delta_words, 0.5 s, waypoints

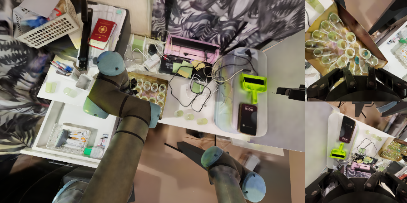R 480 320 117, -9 89 45, -99 -3 -13, 88. L -97 614 175, 0 100 0, -82 0 -57, 56. Camera 722, 8 98 20, 100 -8 0

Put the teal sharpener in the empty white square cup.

L right 2 down 62 near 2 tipaway 0 close 20
